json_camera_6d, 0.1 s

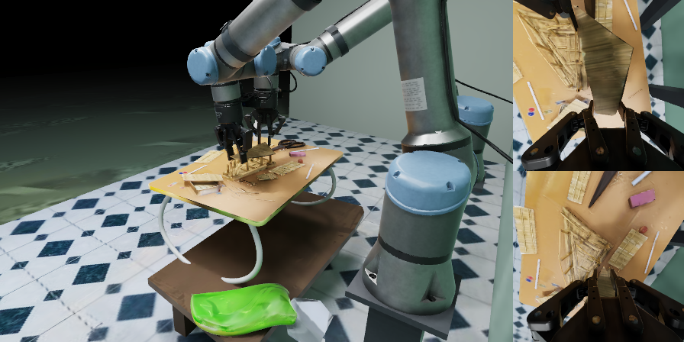R 26 -94 1108, -2 94 34, 98 9 -18, 28. L -56 -36 982, 14 91 39, 71 19 -68, 49. Camera 441, 0 -92 -39
{"right": {"position": [0.026, -0.094, 1.108], "rotation": [0.199, -0.329, 0.923, 0.980, 0.089, -0.180], "gripper": 0.028}, "left": {"position": [-0.056, -0.036, 0.982], "rotation": [0.696, -0.370, 0.616, 0.705, 0.188, -0.684], "gripper": 0.049}}

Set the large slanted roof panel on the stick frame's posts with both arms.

{"right": {"position": [0.016, -0.098, 1.117], "rotation": [0.143, -0.329, 0.934, 0.990, 0.060, -0.130], "gripper": 0.000}, "left": {"position": [-0.054, -0.040, 0.989], "rotation": [0.653, -0.382, 0.654, 0.744, 0.164, -0.647], "gripper": 0.009}}
